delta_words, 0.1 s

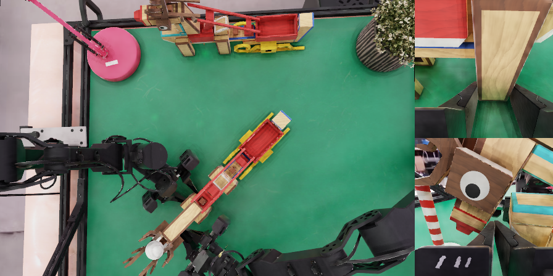R -166 743 -182, -82 14 56, 57 0 82, 0. L -152 803 -110, 63 50 -60, -69 1 -72, 31. Camera 822, -13 99 5, 99 13 0

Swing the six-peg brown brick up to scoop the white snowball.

R left 3 up 14 near 4 tipaway 1 tipleft 1 L close 14
